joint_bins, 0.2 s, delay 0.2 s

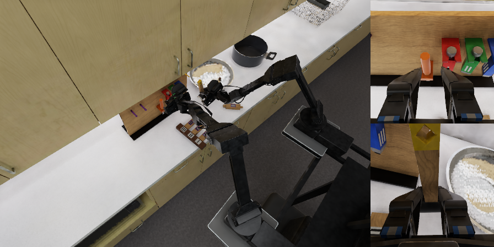R joints 25 42 16 49 -37 -44, 556 -156 145, 88 -12 -46, 1 -96 26, 22. L joints -26 38 -4 -80 -18 71, 613 68 225, 86 -9 -50, -11 -99 -1, 29. Camera 85 525 1132, 35 -39 -86, -75 -67 0

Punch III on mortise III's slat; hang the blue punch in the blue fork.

130 129 124 139 132 132 28 128 128 128 128 128 128 114
